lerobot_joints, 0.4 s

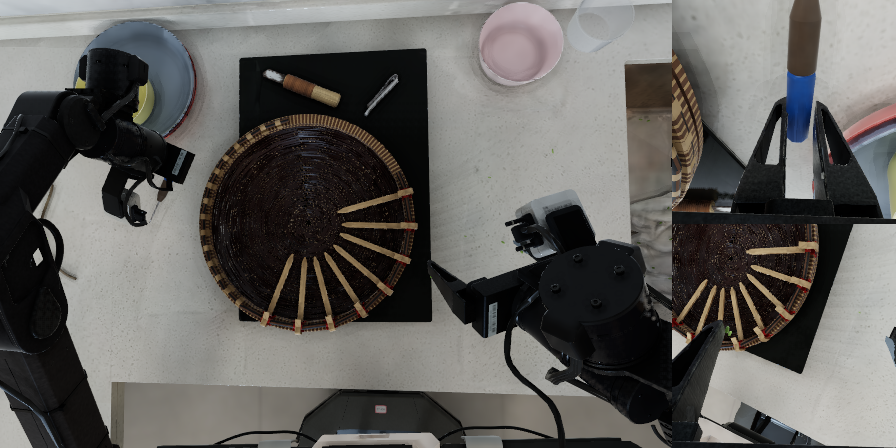R joints 46 77 -54 14 -15 27, 281 -131 226, 46 37 -80, 22 -93 -31, 100. L joints -6 130 -115 54 2 -159, 448 279 39, 2 -2 -100, 46 89 0, 14. Camera 297 -26 706, 6 9 -99, -6 -99 -10
{"right_j1.pos": 45.5, "right_j2.pos": 77.0, "right_j3.pos": -53.8, "right_j4.pos": 14.4, "right_j5.pos": -15.1, "right_j6.pos": 27.3, "right_grip.pos": 99, "left_j1.pos": -6.3, "left_j2.pos": 130.0, "left_j3.pos": -115.3, "left_j4.pos": 54.4, "left_j5.pos": 1.9, "left_j6.pos": -159.5, "left_grip.pos": 13}

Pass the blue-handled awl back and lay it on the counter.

{"right_j1.pos": 45.5, "right_j2.pos": 77.0, "right_j3.pos": -53.8, "right_j4.pos": 14.4, "right_j5.pos": -15.1, "right_j6.pos": 27.3, "right_grip.pos": 100, "left_j1.pos": -6.2, "left_j2.pos": 132.6, "left_j3.pos": -113.2, "left_j4.pos": 50.6, "left_j5.pos": 2.3, "left_j6.pos": -159.4, "left_grip.pos": 0}
